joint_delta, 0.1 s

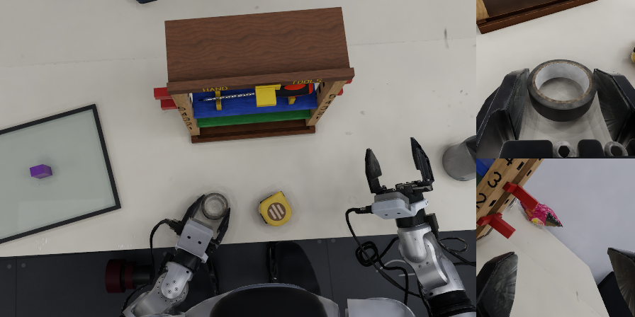R joints 25 -54 -3 -19 2 -26 -20, 252 -241 143, 97 18 13, 4 -71 70, 72. L joints 17 49 -38 -35 -17 -3 20, 187 69 26, 83 -47 -30, -49 -87 -1, 51. Camera 138 26 831, 17 -1 -99, -8 -100 0

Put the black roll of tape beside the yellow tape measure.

R500500500500500500500501 L508504494497501505503459
